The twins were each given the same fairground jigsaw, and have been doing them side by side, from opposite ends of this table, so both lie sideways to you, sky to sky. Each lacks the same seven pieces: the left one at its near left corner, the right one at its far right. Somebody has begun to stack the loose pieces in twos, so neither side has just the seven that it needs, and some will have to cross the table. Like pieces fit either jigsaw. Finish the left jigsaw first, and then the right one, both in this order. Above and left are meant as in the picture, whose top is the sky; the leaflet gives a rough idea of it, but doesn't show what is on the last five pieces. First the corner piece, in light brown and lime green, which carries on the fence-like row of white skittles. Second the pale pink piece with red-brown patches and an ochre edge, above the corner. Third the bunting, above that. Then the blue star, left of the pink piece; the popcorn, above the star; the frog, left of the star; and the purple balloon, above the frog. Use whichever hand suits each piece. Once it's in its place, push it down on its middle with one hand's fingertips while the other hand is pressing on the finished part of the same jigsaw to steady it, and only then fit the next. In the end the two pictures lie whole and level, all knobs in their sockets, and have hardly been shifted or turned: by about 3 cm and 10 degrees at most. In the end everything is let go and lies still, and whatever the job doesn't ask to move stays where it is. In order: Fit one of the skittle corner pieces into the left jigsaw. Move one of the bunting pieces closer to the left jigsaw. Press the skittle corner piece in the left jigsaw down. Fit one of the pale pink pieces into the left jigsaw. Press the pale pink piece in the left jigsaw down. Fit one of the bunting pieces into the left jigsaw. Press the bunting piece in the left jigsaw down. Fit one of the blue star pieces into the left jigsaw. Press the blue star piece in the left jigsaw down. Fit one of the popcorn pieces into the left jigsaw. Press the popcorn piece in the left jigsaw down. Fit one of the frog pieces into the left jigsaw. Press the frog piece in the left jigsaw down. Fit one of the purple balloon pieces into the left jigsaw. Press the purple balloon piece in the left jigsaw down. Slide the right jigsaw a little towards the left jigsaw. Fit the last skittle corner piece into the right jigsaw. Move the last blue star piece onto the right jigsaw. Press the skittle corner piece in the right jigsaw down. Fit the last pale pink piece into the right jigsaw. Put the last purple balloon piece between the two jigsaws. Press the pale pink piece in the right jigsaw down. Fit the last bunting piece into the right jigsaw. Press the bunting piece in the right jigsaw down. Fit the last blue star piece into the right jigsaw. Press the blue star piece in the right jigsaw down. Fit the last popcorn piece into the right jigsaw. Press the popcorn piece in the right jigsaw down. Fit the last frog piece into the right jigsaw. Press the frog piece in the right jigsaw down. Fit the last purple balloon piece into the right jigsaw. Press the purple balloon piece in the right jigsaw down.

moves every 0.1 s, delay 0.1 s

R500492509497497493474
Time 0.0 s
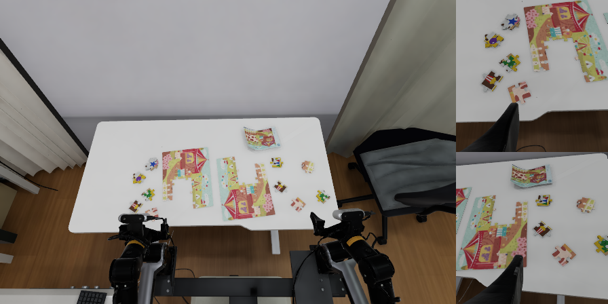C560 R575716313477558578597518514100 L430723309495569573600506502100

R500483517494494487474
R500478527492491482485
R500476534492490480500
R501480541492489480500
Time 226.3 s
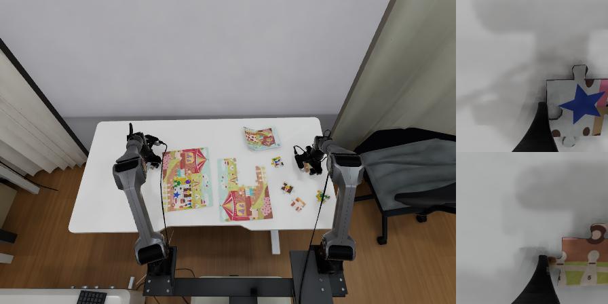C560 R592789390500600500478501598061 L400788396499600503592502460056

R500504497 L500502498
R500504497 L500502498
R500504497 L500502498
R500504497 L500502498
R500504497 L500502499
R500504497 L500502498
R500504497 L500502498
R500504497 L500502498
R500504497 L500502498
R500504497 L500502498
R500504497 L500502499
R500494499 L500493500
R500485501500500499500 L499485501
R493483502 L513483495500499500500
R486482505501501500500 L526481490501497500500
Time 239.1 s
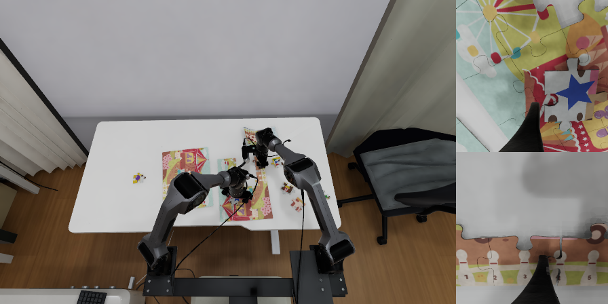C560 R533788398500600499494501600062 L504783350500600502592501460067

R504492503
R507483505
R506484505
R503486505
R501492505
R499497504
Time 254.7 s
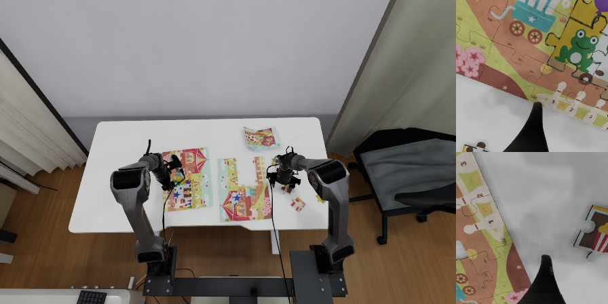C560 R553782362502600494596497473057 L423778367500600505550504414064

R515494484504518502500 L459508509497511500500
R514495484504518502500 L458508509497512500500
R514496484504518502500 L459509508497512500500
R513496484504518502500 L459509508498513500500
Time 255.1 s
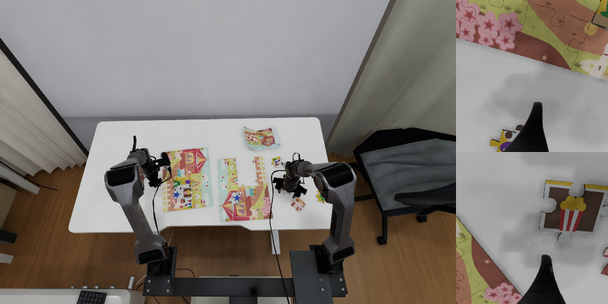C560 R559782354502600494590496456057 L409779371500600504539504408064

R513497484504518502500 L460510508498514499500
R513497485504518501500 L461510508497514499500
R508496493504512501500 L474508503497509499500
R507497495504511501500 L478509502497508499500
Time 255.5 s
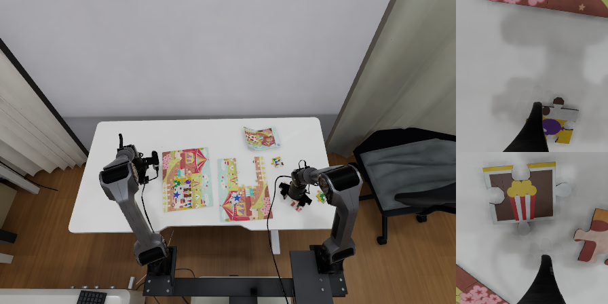C560 R564784345501600494579495439057 L394780376500600504524504403064

R506497495504511502500 L480510501497507499500
R507498494504511502500 L480510502497508499500
R506497495504510502500 L481510500497507499500
R504497497504509501500 L484509499498506499500
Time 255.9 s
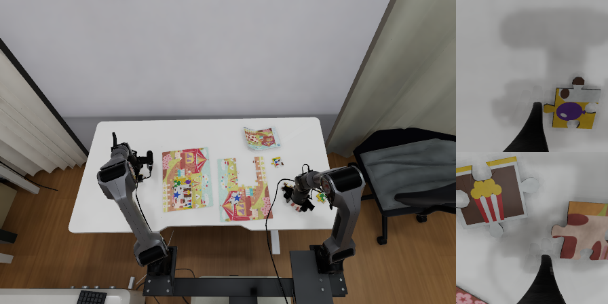C560 R567785341501600495573496432057 L388781379500600503516503401064

R503496500504507501500 L487509498498505499500
R502495502504506501500 L492508497498503499500
R500497504504503501500 L497510496498502499500
R499500505504502501500 L500512495
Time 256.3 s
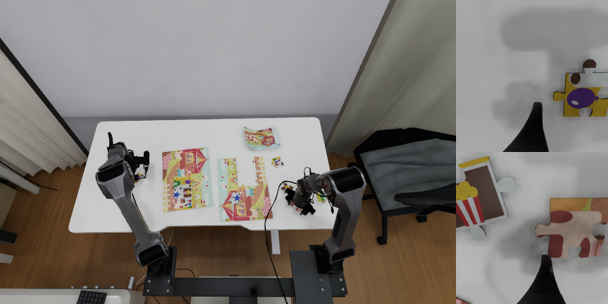C560 R568785339501600495570496428057 L385782379500600504511504401064

R498502505503501501500 L502513494
R498504503 L502514495
R498503502502499501500 L502513495
R499501503 L502512494
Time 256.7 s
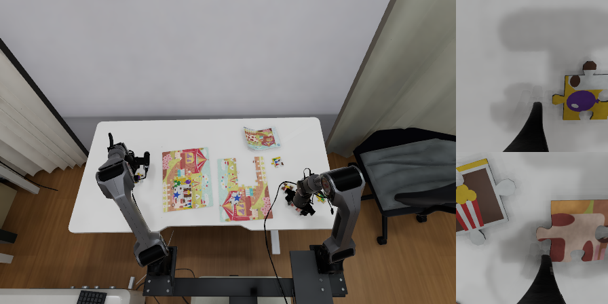C560 R568787339500600496569497427057 L385783379500600503511503401064

R499499504 L501511494
R499498504 L501510494
R499497504 L501509494
R499497503 L501508494
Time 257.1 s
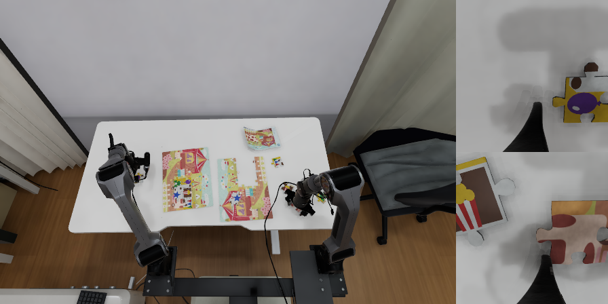C560 R568787339500600497569498428057 L385784379500600503511503401064

R499497503 L501507495
R499497503 L501505496
R499498503 L501502498
R499498502
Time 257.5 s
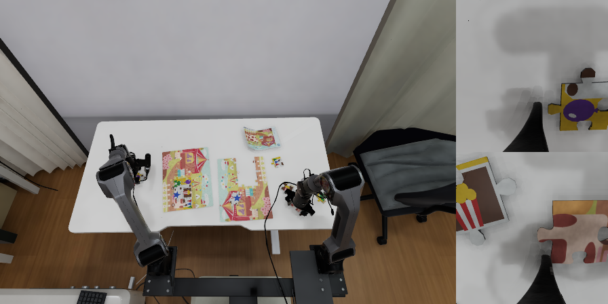C560 R567787340500600497569498428057 L385786378501600502511501401064

R499499501
hold
hold
hold
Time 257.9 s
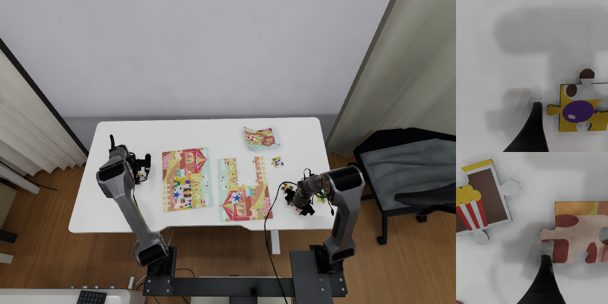C560 R567787340500600498569499428057 L386786378501600501511501401064

R500503501 L498502501
R500505503 L498505501
R499508504 L497508502
R499508503 L497506502
R500506501 L498504501500499500500
R501505498 L499503500
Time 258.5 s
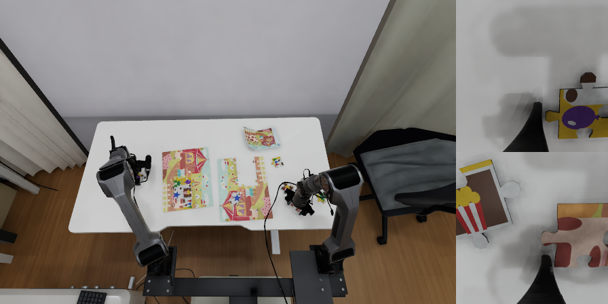C560 R567788340500600498569499428057 L386788377501600501510501401064

R501504497 L499503500
R501504496 L499503500
R501504497498499499495 L499503499500499500495
R501504497498499499495 L499503499499499500495
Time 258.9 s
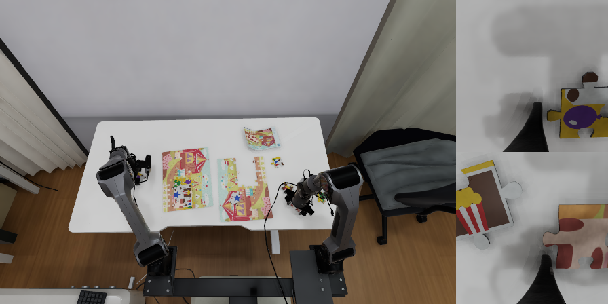C560 R567789340499600499569500428056 L385788378501600501511501401062

R501503497498500499495 L500502498499499500495
R501503498499500499495 L500502498499500500495
R501502499499500499495 L500502499499500500495
R501502499499500500495 L500502499499500500495
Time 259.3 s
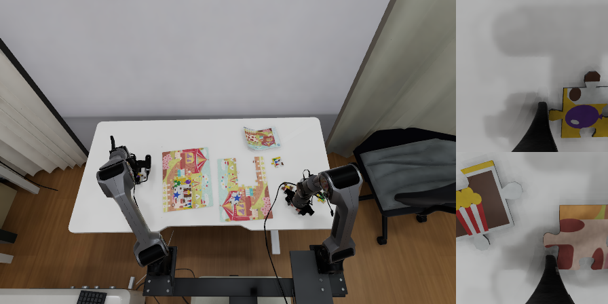C560 R567789341499600500569500428048 L385788378501600502511502401055

R501502498499500500495 L500502499499500500495
R501502497499500500495 L500502499499500500495
R501502497499500500495 L500502499499500500495
R501502497499501500495 L500501499499500500495
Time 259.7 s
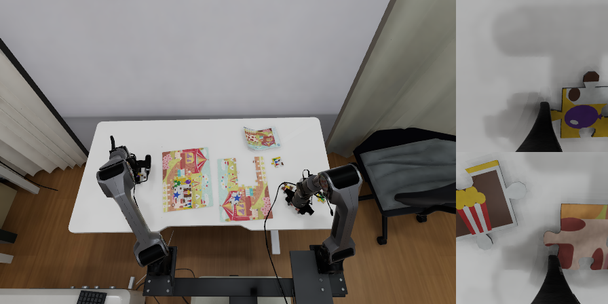C560 R567789341499600500570501429045 L385788378501600502511502401053

R501502497499501500508 L500501499499500500508
R501502497
R501502497
R501502497
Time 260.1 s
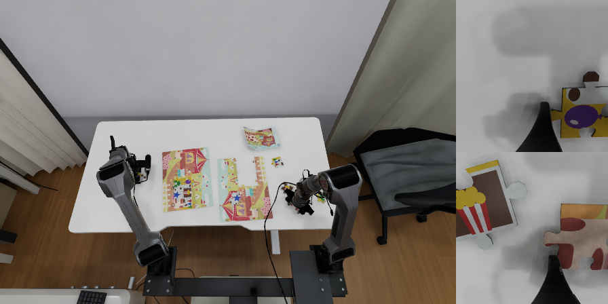C560 R567789341499600500570501429046 L385788378501600501512501401053

R501502497
R501502497
R501502497
R501502497
R501502497
R501502497
R501502497
R501502497
R501502497
R501502497
R501493498 L500493500
R500485500 L499484502501500500500
R494482509500496500500 L511482495501492500500
R486480521501491500500 L522480489501484500500
R480481531503488501500 L530479485502477500500
R478482534503485501500 L534478489504476501500
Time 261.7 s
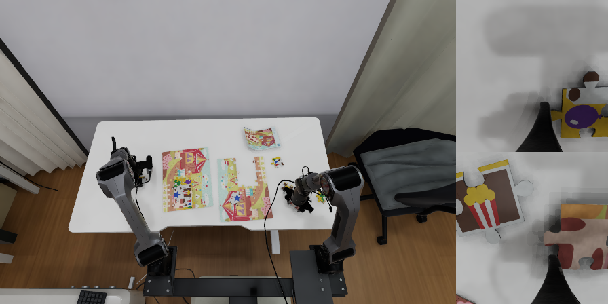C560 R565786343500600497572498431046 L390788373503600497523497403053

R478484534502485501500 L535479491505475502500
R478486533501484500500 L535480490505474502500
R478488532501485500500 L536481489505474502500
R477488532501485500500 L537483488505474501500
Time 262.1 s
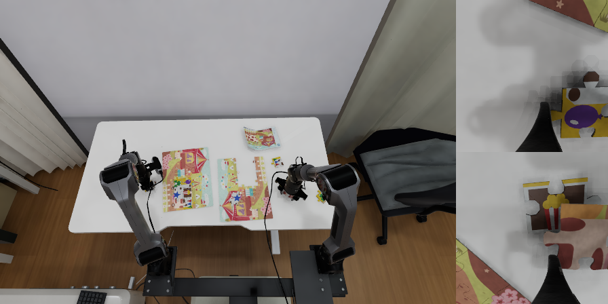C560 R557782355499600499583500444046 L404785365502600497552497415053

R484491522501489500500 L524484496506483501500
R485491522501489500500 L525485496506483501500
R483491523501489500500 L528485494506482501500
R485491521501490500500 L525486496505484501500
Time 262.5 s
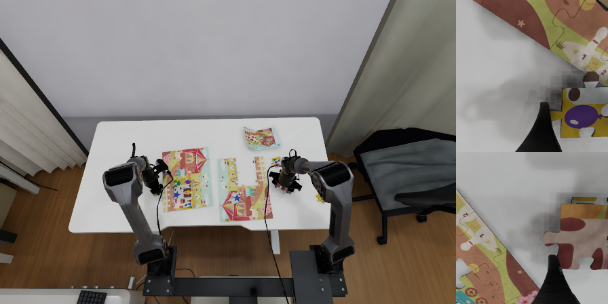C560 R553781362500600499588500452046 L412784361501600497567497426053

R484490522501490500500 L527487494505483501500
R483491524501489500500 L531487493505482501500
R485491521501490500500 L528488494505484501500
R484491522502490500500 L530488493505484501500
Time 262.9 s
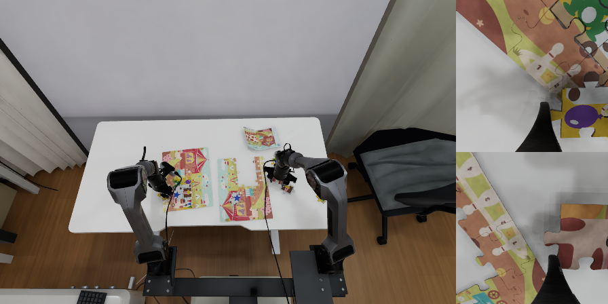C560 R548780369500600498592500461046 L422783356501600497580498440053

R483491522501490500500 L532489491506483500500
R483491522501490500500 L532489492506483500500
R483491522501490500500 L534490491505483500500
R483490521502490501500 L536490491505483500500
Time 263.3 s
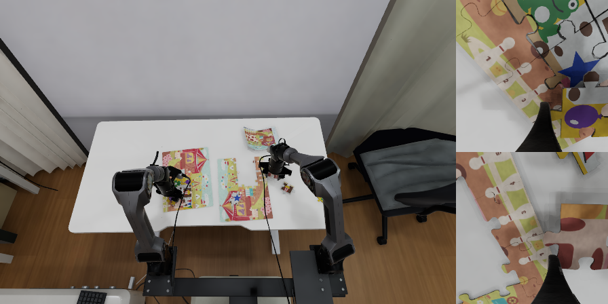C560 R544780375500600498595499470046 L432783350500600497590499456053

R483491522502490501500 L538491489505483500500
R482491522502490501500 L539491487506484499500
R482491521501490500500 L540492487506484499500
R482491520501490500500 L541493487506484499500
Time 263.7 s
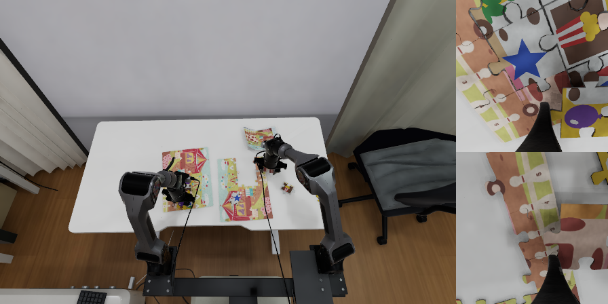C560 R539780382500600498598500479046 L444783344498600497596501473053

R486491515501492500500 L531492494505488498500
R486492515502492500500 L532493494505489498500
R484492517502492501500 L535494491505489498500
R482492520502491501500 L541495487505486498500
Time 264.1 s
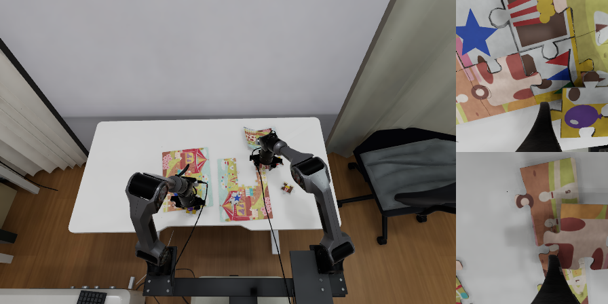C560 R535780386500600498599499486046 L455783339497600497599502486053

R485491515502492501500 L532495491504489498500
R485492514502492501500 L531497490503489498500
R484493513502492500500 L531499489503490498500
R483493514502493500500 L533500490503489497500
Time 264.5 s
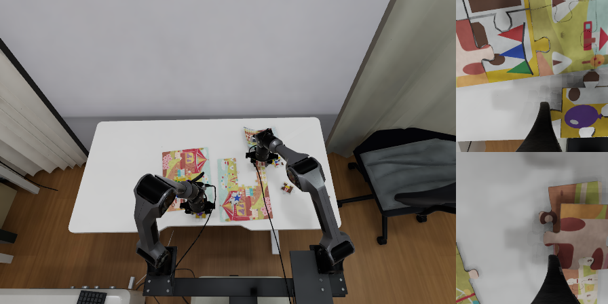C560 R531781391500600498600500494046 L464784334496600498600504499053

R485493512501493500500 L531499493503490497500
R488492510501494501500 L526497497503493497500
R488493508502494501500 L519499502504496496500
R488494506502494501500 L513501505504498496500
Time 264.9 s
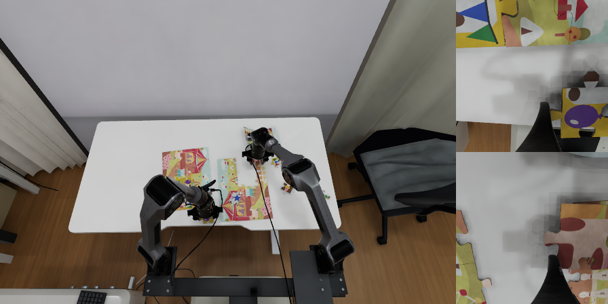C560 R527783394501600498600499500046 L472786329496600498599505510053

R486495505502495501500 L509502507504500497500
R489494504502495501500 L508500506503500497500
R491494502502496501500 L507498506503501497500
R492494501502497501500 L508496506503501497500
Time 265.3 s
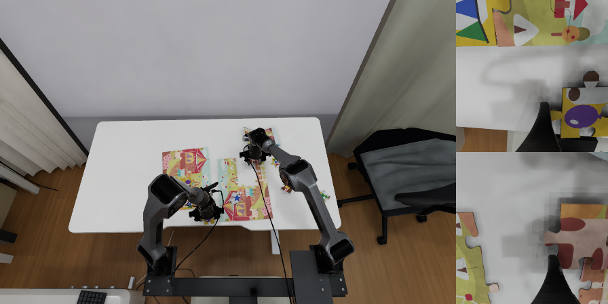C560 R524785395501600498600499504046 L472788329496600498599504510053

R491494500502497501500 L508496506503501497500
R491495500502497501500 L508497506503500497500
R492494501502497501500 L508497507503500496500
R494493502503498501500 L508497506503500496500
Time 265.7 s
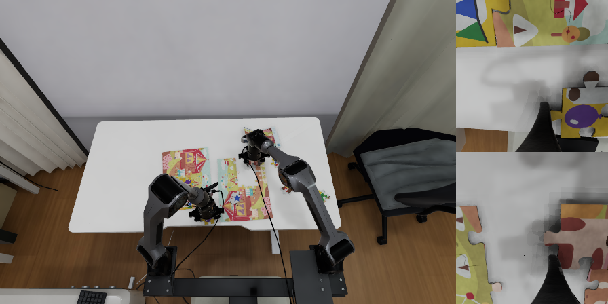C560 R523786393501600497600499506046 L472788329495600499599505510053

R495491503503498501500 L508497506503500496500
R496490504503499501500 L508497507503500496500
R496490505503499502500 L508497507503500496500
R496489505503499502500 L508497506503500496500
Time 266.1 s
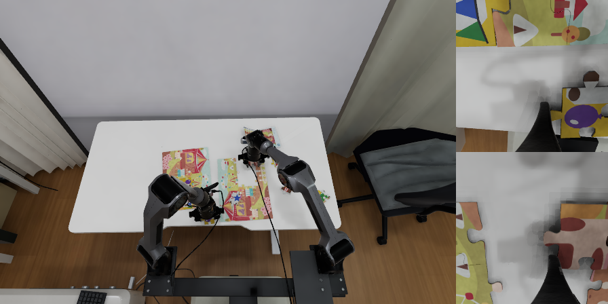C560 R523786393501600496600499506046 L472788329495600499599505510053

R496490504503499502500 L508497506503500496500
R497491503 L508497507503500496500
R497494502 L508497507503500496500
R499498501 L508497507503500496500
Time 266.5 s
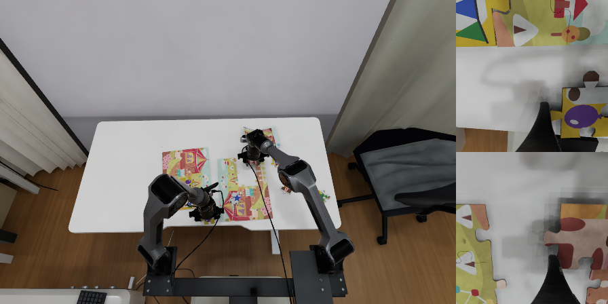C560 R522784394500600499600500507046 L472788329495600499599505510053

L508497506503500496500
L508497506503500496500
L508497507503500496500
R497506498 L505497504503500496500
R495511496 L502497502503500496500
R493515495 L501497500503500497500
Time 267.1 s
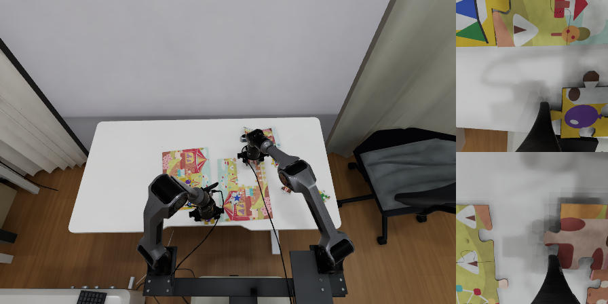C560 R521784394499600500600501507046 L472788329496600499599504510053

R495514494 L501497500502500497500
R498512495 L501496501502500498514
R501509497 L502496502502501498511
R501507498 L503496502502501498506
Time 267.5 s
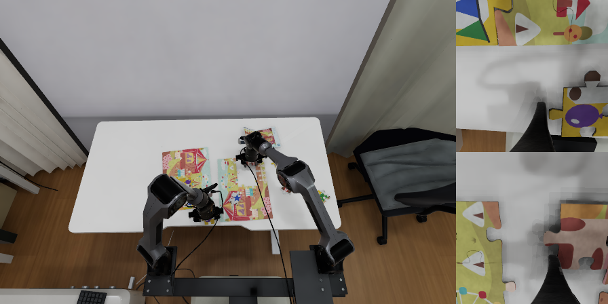C560 R520786393499600500600501508046 L472788329497600500599503511064

R501507498 L503497502
R501505498 L503497502
R500503499 L503497501
L503497501
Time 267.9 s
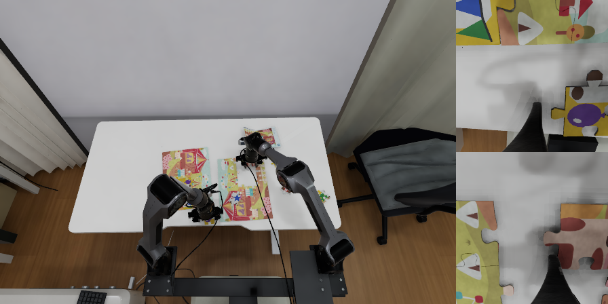C560 R520788393500600499600500507046 L472788329497600500599503510064

L503497502
L504493502
L503490501
L503487501
L504485502502500497500
L504483502502500497500
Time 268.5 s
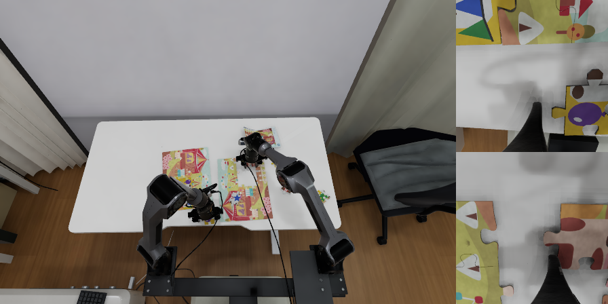C560 R520788393500600499600500507046 L471787329497600500599503510064

L504483502
L504486502
L504489502
L504491502
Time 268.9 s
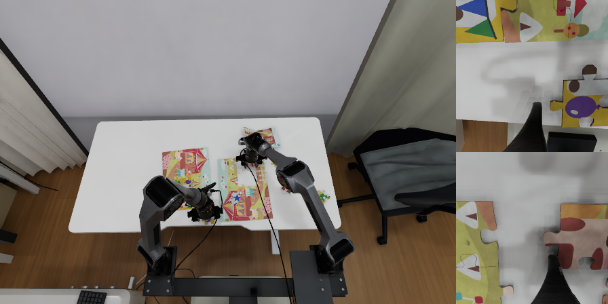C560 R520788393500600499600500507046 L471785329497600500599503510064

L505491503
L505491503
L504493502
L502496501
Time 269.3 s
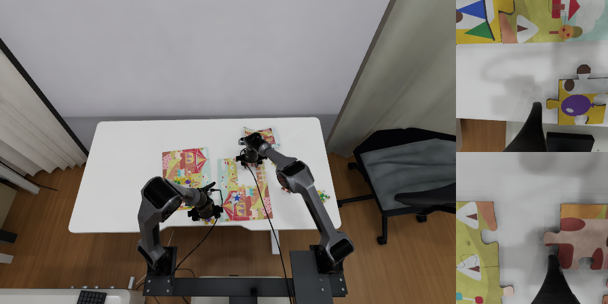C560 R520788393500600499600500507046 L472784329499600501599501510064

L501498500
hold
hold
hold
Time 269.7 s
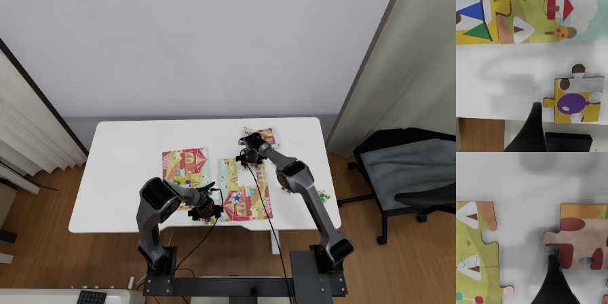C560 R520788393500600499600500507046 L473783329499600502599501510064

R503491504
R506482507
R506483506
R506488502
R504495500
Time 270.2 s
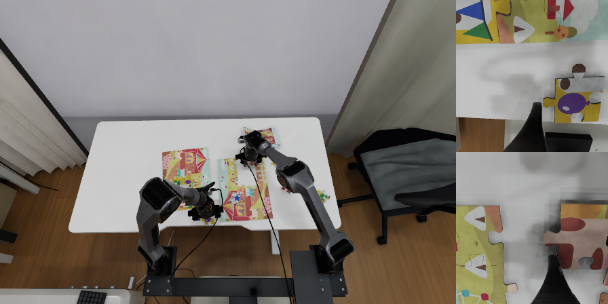C560 R520786394499600500600501508046 L473783329499600502599501510064

R502499500
R502501499
R501503498
R501506496
R501507497
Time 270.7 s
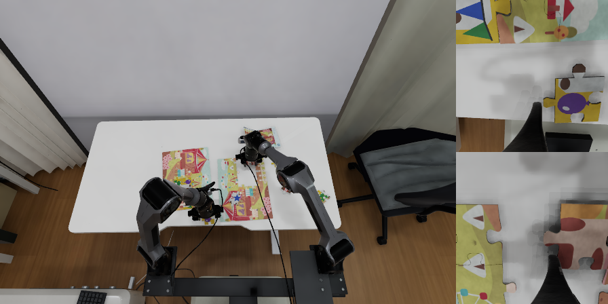C560 R520786394500600500600501508046 L472783329499600502599501510064

R501506497
R501504497
R501502498
R502502498
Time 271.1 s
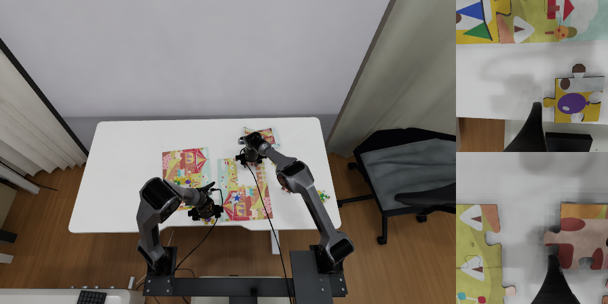C560 R520787393499600500600501508046 L472783329499600502599501510064

R502501498
R502501498
R502501499
hold
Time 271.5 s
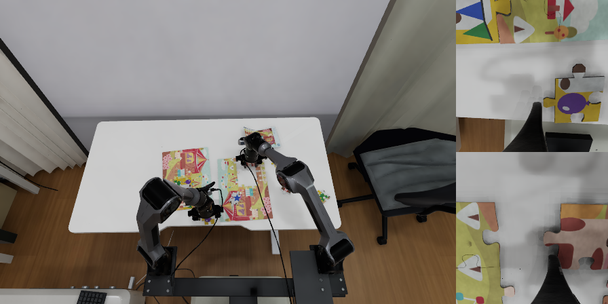C560 R520788393500600499600500508046 L472783329499600502599501510064

hold
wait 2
R500499500500500500514 L500500500500524500460
R500499500500500500508 L500500500500547501460
R500493500 L500500500500565501460
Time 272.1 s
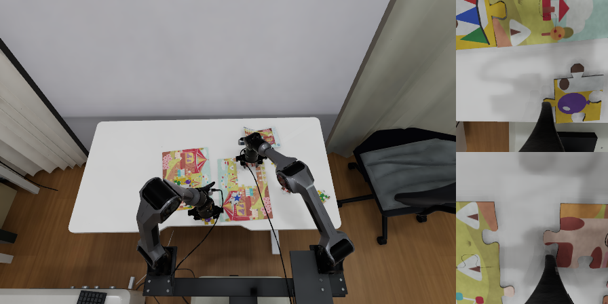C560 R520788393500600499600500508056 L473783329499600502599501490031

R500486500 L499500501501571501469
R498486512 L500500502501572500482
R495488524 L500500502501573500500
R496494520500500500460 L511495502503556499500
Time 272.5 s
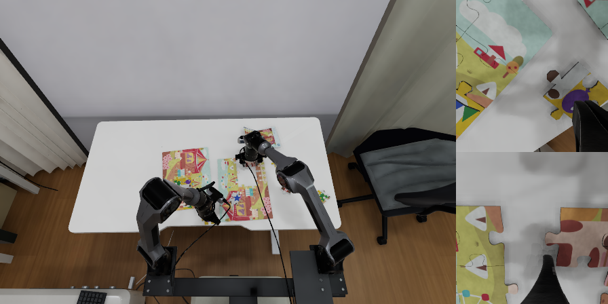C560 R518785395499600501600501507054 L472783328500600502569501427000

R500501509498500499460 L523490503504539498500
R503505501497499498460 L533489505505525496500
R502506500498499499479 L539489506506522495500
R501504500 L542493506506521494500
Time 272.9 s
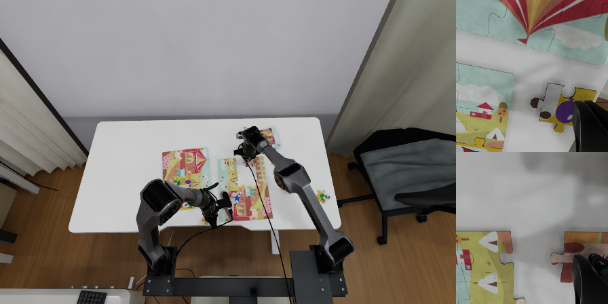C560 R517785399499600501600501507002 L477781328503600504529503404000

R501502500 L543496506506521494500
L545500505506521494500
L546504504506520495500
R501502500 L548509505507520494500
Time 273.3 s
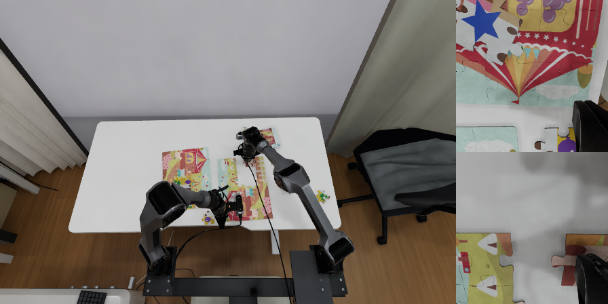C560 R517786399499600501600501507000 L491780328511599508504508400000

R501504500 L548513506507520493500
R501504500 L535511506506515495500
R500504500 L521512505504509496500
R500505500 L510513505502503498500
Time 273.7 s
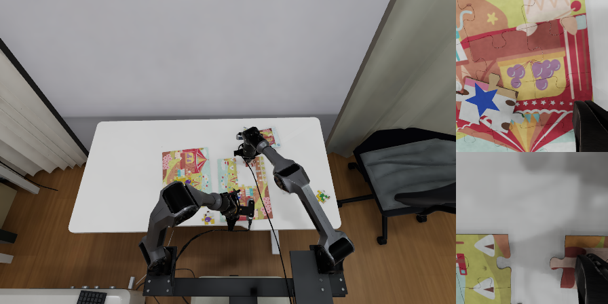C560 R518787399499600500600501508000 L501783329517598511489513401000

R500504500 L507512504
R500504499 L506510504
R500503498 L506507505
R501504498 L506506505
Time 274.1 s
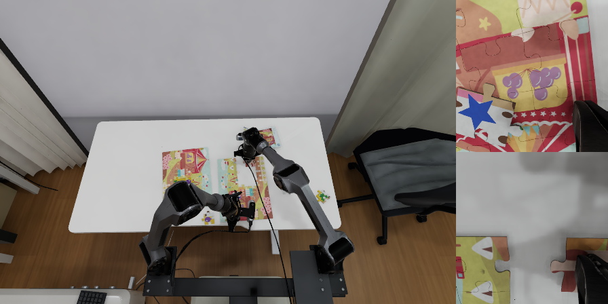C560 R518788399500600500600500508000 L502787329517598511487513402000

R502505497 L506505505
R502505496499500499500 L506505505
R503506495 L503506503
R503507494498500499500 L501506502500501500500
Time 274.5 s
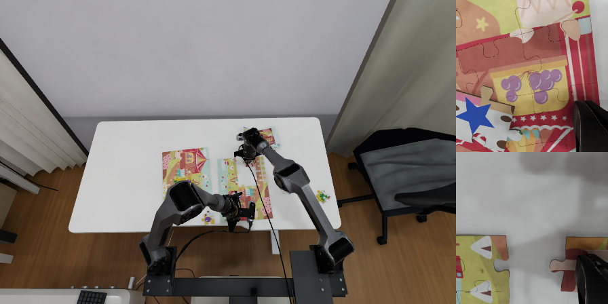C560 R518788399499600500600501508000 L502788329517598511487513402000

R505516491496500498500 L499508501
R507524488494500497500 L498511499499501502500
R508528486494500496500 L497512499
R508532485493500496500 L496513498
